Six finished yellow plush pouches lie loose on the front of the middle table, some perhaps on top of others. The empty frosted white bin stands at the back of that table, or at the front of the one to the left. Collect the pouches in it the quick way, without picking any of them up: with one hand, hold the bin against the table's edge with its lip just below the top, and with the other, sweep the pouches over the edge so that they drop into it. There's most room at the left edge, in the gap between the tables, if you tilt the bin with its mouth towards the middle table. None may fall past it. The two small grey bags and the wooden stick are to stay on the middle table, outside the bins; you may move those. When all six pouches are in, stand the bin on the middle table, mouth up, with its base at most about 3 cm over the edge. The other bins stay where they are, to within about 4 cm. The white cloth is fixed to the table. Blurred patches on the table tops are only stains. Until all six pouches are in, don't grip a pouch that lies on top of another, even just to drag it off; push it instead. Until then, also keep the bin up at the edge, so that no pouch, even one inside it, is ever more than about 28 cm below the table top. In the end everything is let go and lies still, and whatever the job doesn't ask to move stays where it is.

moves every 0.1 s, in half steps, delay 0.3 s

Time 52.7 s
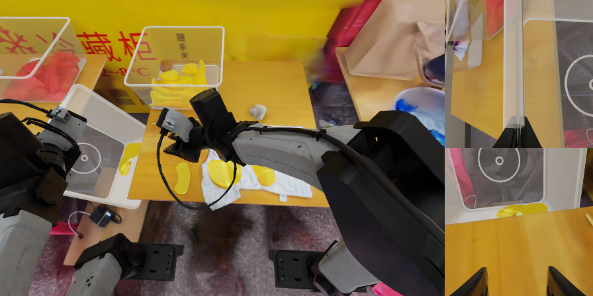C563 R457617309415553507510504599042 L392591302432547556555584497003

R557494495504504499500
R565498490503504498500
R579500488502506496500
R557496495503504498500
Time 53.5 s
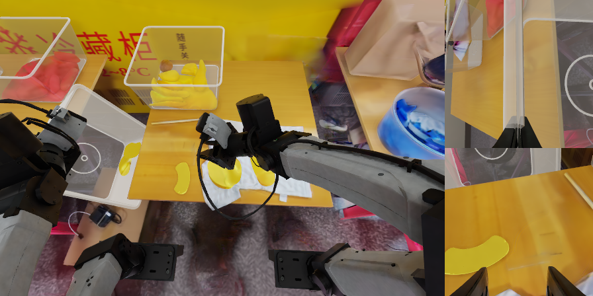C563 R481616306417555513518504598042 L392591302432547557555584497003

R553498493507500500500
R563500489506502498500
R579502488503504498500
R554498495506502498500
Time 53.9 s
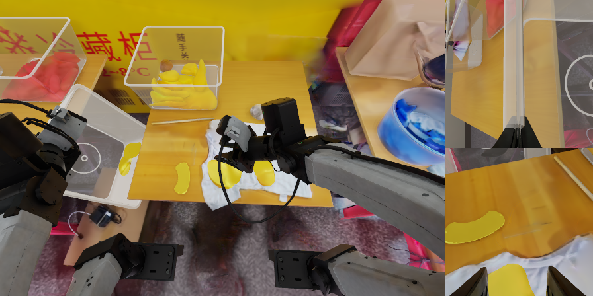C563 R493616304419556515521504598042 L392591302432547557555584497003

R553498493508500497500
R563502489
R577502489505502497500
R553498496511498498500
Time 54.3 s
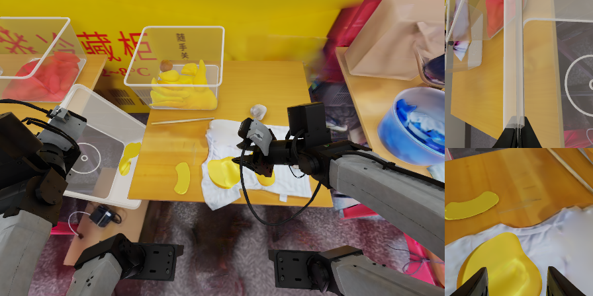C563 R504616302420557518526505597042 L392591302432547557555584497003

R553498496511498498500
R562502492508498497500
R578502493509500496500
R554494502515496497500
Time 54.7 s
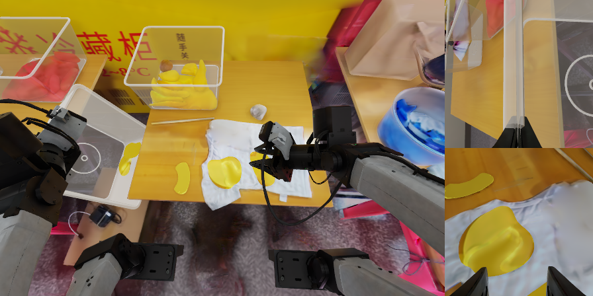C563 R516617300422559520529506595042 L392591302432547557555584497003

R553498510518494495500
R557504512517496496500
R562510513514498495500
R552508513514496495500
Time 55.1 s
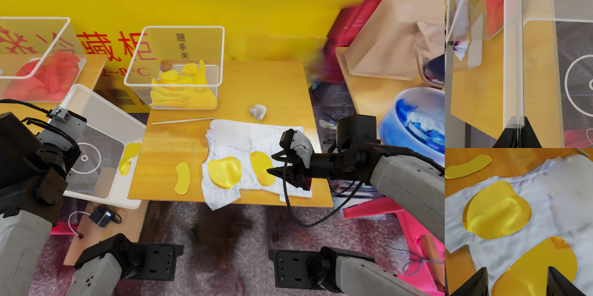C563 R527619296423560522533509594042 L392591302432547557555584497003

R536502517514494495500
R528502517513494494500
R527506515509496496500
R527508515507498496500
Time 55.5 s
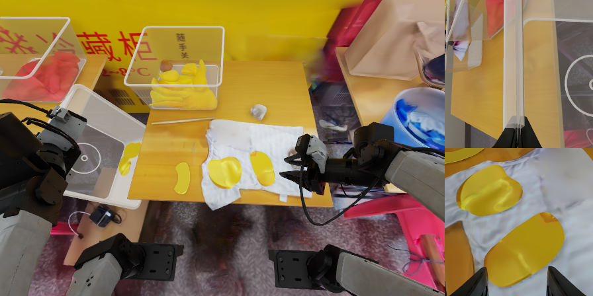C563 R536621294424560524535507593042 L392591302432547557555584497003

R524508515505498497500
R522506514
R520506515
R520506515
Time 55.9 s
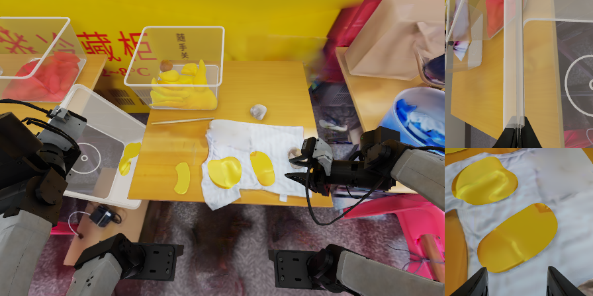C563 R539622294424560525534504594042 L392591302432547557555584497003

R520508515
R519508514502500496495
R515504514
R512502514
